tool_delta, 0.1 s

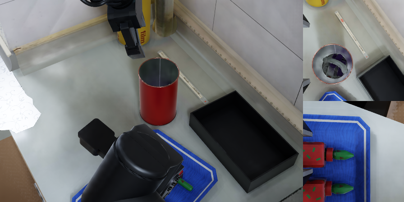R -44 767 391, -19 97 13, 65 2 76, 48. L -26 610 687, 24 96 16, 0 17 -99, 74. Camera 829, 0 76 65, 100 0 0

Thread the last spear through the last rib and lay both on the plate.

R490517450499500500499 L500500500500500500532
